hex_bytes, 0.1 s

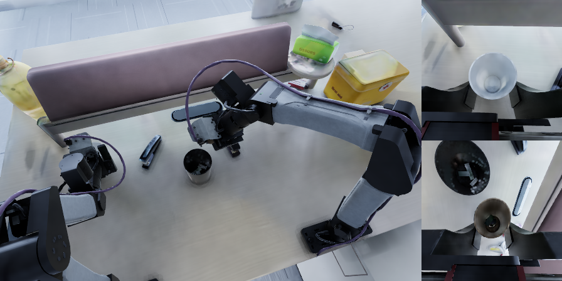R 29 606 395, -50 86 13, -41 -36 84, 47. L -378 699 355, -34 38 86, 94 3 35, 66. Camera 747, 0 85 52, 100 0 0

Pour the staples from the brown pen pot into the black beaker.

8008008008008008008907DC80380F8008008004FE
